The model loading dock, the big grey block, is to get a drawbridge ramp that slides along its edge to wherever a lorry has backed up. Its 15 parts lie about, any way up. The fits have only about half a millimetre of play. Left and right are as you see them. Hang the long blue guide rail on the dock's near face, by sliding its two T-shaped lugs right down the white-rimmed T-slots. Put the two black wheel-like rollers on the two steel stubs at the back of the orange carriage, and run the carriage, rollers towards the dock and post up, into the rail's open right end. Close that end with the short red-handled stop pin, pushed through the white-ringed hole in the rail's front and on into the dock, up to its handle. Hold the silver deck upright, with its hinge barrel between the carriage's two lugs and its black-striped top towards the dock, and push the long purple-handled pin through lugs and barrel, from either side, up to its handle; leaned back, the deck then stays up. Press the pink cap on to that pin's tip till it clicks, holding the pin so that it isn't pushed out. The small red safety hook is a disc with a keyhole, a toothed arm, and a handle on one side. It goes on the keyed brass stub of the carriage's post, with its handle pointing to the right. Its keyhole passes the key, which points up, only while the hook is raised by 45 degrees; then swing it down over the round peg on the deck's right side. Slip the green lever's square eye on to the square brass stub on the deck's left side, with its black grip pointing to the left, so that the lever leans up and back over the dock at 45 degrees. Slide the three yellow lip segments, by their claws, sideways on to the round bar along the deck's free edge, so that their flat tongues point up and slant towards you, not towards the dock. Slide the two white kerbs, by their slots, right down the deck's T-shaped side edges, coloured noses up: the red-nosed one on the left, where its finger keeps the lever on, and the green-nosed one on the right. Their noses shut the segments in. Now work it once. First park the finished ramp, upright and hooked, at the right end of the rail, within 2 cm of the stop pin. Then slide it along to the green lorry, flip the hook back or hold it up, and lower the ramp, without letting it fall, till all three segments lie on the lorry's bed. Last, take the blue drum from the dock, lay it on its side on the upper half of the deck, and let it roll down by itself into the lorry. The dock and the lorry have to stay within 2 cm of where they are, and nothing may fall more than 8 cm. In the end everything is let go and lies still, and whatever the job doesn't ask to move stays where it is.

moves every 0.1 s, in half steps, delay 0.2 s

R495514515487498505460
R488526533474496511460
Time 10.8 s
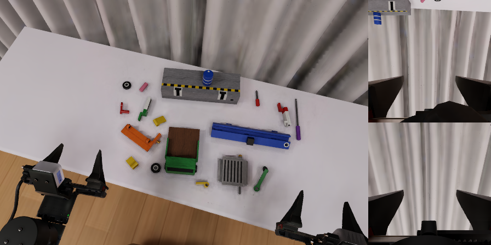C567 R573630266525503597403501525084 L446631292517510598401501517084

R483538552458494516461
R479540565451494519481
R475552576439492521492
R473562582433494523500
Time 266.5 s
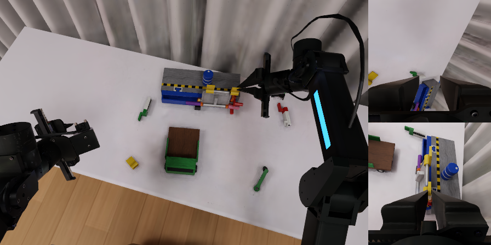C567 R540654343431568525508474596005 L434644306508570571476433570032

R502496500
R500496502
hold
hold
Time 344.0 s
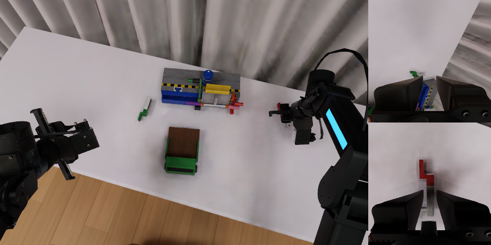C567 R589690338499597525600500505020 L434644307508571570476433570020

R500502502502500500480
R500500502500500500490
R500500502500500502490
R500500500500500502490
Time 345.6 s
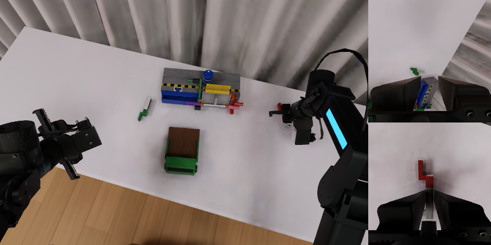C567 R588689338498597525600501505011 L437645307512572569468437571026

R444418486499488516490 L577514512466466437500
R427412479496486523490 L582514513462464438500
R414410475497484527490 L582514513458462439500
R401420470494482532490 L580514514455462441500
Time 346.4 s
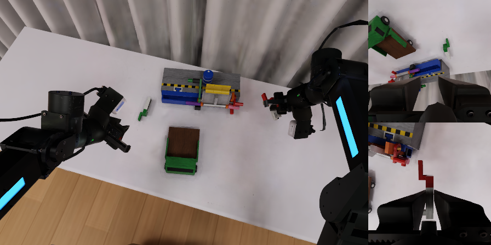C567 R565663331469593518594527520011 L466650313542578546419510558026

R379466459489482541490 L579516510440460460500
R377478460487482541490 L577518508437460465500
R378486457487484541490 L577518508435460469500
R383504461487486539490 L575516509434460476500
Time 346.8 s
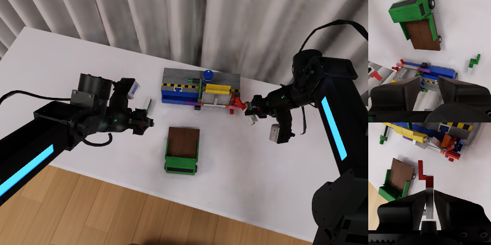C567 R543657324446584508582550527011 L481652316554579529416547527026

R388518466487488539490 L573518509433460480500
R408534474490492532490 L564518506438464485500
R425546477489494527490 L558522504445470490500
R444542486491496520490 L545530500465482496500
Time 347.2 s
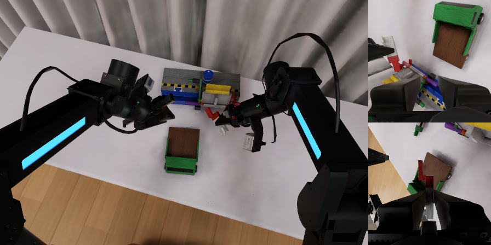C567 R523659317428569496565570530011 L495654319562577512424563486026

R455534490493498516490 L536540499482490499500
R475516495496500511490 L518530501494496501500
R487502498497500507490 L507516503
R494494501 L498508502
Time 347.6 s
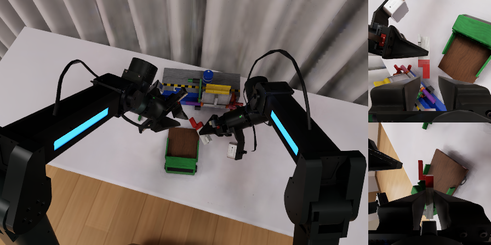C567 R514668314421561490556578528011 L504659319565576503429561466026

R496494499 L498510500
R496494499 L498508500
R496496499 L498508500
R496496499 L498508500
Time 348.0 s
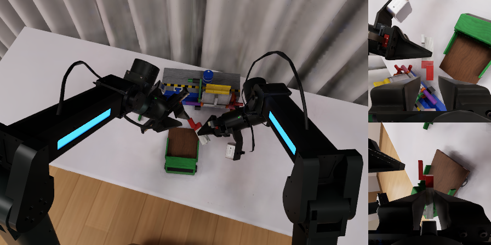C567 R513668314420560490555578528011 L504659319565576504429562466026

L498506500
L498504500
hold
hold
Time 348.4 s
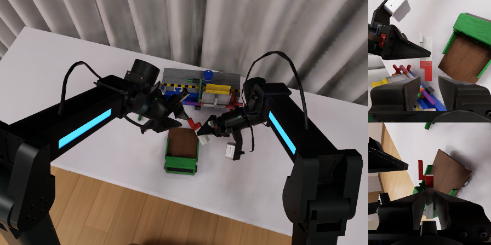C567 R513668314420559490555579528011 L504660319564576503429561465026

hold
L508506501
L516512501501502504500
L517510503
L513508506
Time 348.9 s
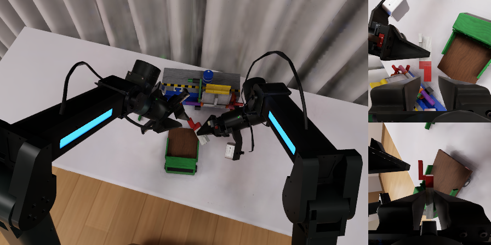C567 R512668314420559490555579527011 L505661319564577503428560465026

L509508506
L509508504
L509506502
L507506505
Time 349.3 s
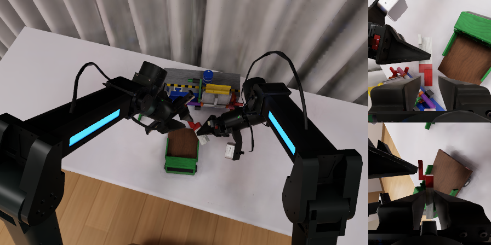C567 R512668314420559490555579527011 L507663319562578503427559466026

L507508503
L507508503
L507504503500498498473
L502502502500498498473
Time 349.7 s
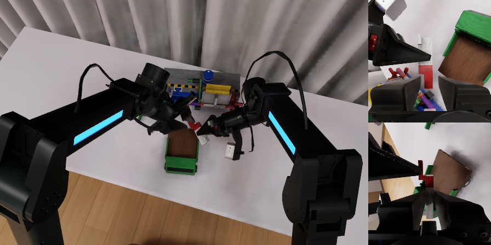C567 R512668314420559490555579527011 L508665320563578503427560466026

L500500502500498500486
L500500502500500500488
L500500502500500500488
L500500502500500500488
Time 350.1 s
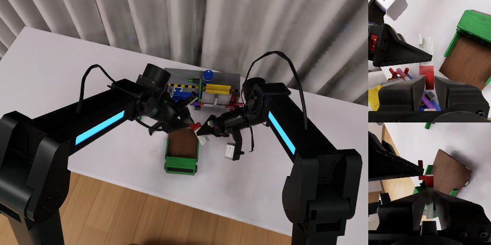C567 R512668314420559490555579527011 L509665320563578503428560466013

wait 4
R500500500500500500514
R500500500500500500511
R500500500500500500509
hold
hold
hold
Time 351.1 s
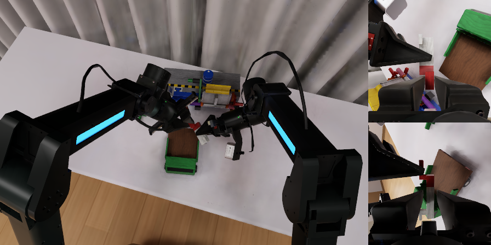C567 R512668314420559490554579527021 L509665320563578503428560466013

R513492502
R525482503
R535478504
R537480501
R522490498
R509500496
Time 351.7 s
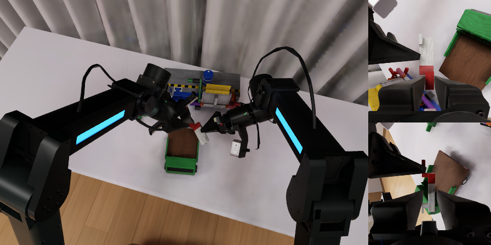C567 R516664315419558490554579527021 L509665320563578503428560466013

R503506495
R502506498
R502506498
R502504498
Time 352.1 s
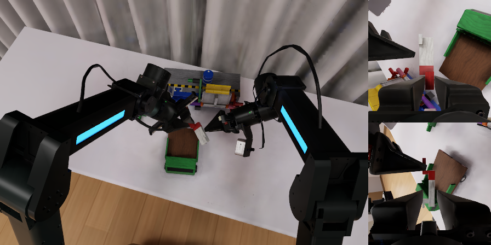C567 R518663315419558490554580527021 L509665320563578503428560466013

R502502498
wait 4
R514492501504500497500 L481496510508508497490
R529482501506498497500 L463490519513518494490
R541478492521494494500 L441482533524532489490
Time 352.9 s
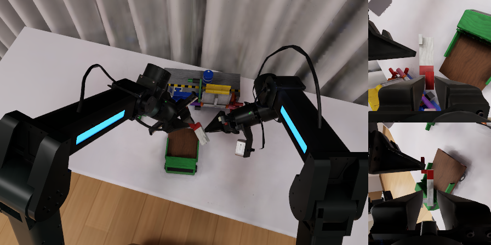C567 R518663314420559490555579527021 L509665320563577503428560467013

R546478485537490489500 L434478541532544486490
R553480478556482482500 L443476541539554483490
R563480476567476475500 L454474537545560481490
R573478474571474468500 L474470535551560478490
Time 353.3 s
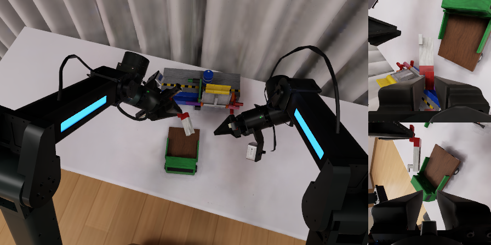C567 R526660311423564494557572540021 L499661328570572503429570490013

R576478474575472466500 L487470531553560476490
R576478474574470460500 L498470531554556474490
R579478475571470456500 L503470530556554471490
R581476475568470451500 L509468529558550471490
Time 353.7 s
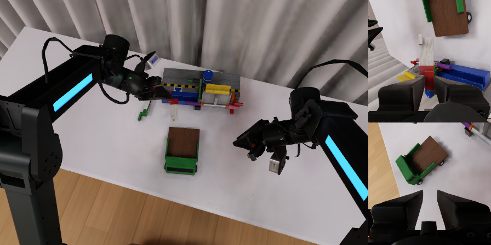C567 R538657303436576512558538572021 L493655337579561498443574536013

R583476475565470445500 L511468528560548471490
R585474474562470440500 L522468529559544469490
R585474474559470436500 L531468525561542468490
R589472473555472433500 L548470520561536468490
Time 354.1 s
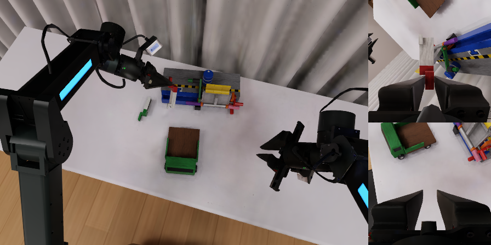C567 R552654295455583532548492588021 L494649345587548495472559575013

R589470473550472430500 L564468517561534468490
R591466473545474425500 L578472514555528469490
R591464473540478421500 L581478509548524473490
R585466476533482427500 L564502504529514482490
